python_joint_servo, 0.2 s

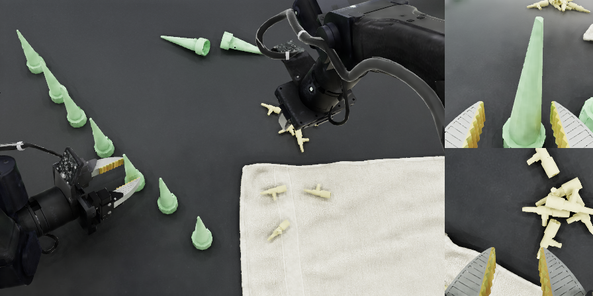R joints 18 114 79 -45 -11 -9, 380 -114 74, 12 23 -97, 47 -87 -15, 26. L joints 8 127 18 78 56 22, 317 153 40, 56 -78 -28, -80 -60 5, 41. Camera -15 1 716, 48 0 -88, -4 -100 -2
right.servo_j([0.321, 1.986, 1.375, -0.783, -0.190, -0.163])
right.gripper.move(0.026)
left.servo_j([0.142, 2.210, 0.319, 1.362, 0.976, 0.392])
left.gripper.move(0.041)

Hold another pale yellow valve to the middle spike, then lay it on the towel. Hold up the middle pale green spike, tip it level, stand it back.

right.servo_j([0.285, 2.062, 1.427, -0.748, -0.231, -0.444])
right.gripper.move(0.027)
left.servo_j([0.295, 2.050, 0.301, 1.131, 1.114, 0.550])
left.gripper.move(0.042)
